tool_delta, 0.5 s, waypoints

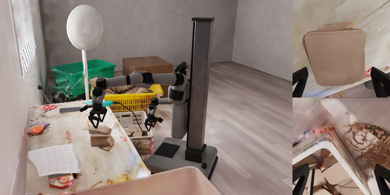R 40 1099 2231, 0 100 -4, -42 -4 -91, 89. L -284 727 1537, 0 100 -1, 21 1 98, 89. Base. Camera 859, 0 34 94, 100 0 0

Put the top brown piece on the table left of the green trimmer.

R500500500500500500499 L497498529500500499500
